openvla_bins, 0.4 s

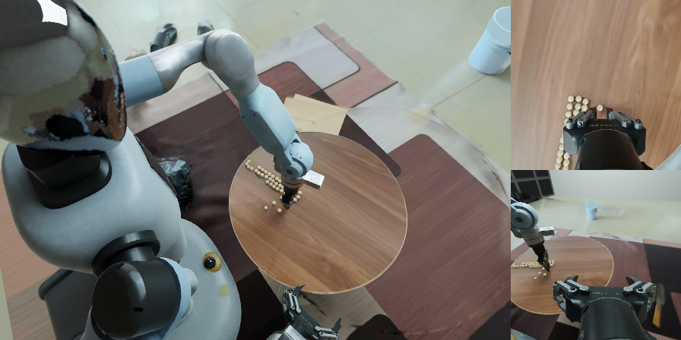R 160 309 848, 56 -22 80, 73 59 -34, 104. L 115 123 1251, 1 51 86, -41 78 -46, 19. Camera 1152, 0 -51 -86

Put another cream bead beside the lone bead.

128 128 128 128 128 128 255 128 121 119 128 128 128 48
